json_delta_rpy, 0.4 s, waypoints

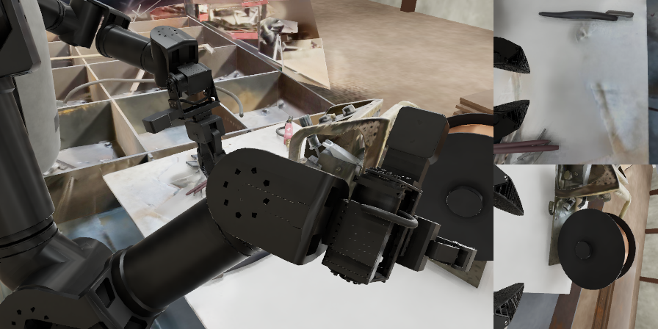R 491 -452 249, 77 30 -57, 38 -92 3, 92. L 406 36 77, 11 -24 -96, -16 95 -26, 38. Camera 66 -740 641, 40 75 -52, 88 -47 0

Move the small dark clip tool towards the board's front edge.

{"left": {"position": {"x": 14.4, "y": 107.2, "z": -9.0}, "rotation": {"roll": 4.1, "pitch": -1.0, "yaw": 6.4}, "grip": 0.42}}
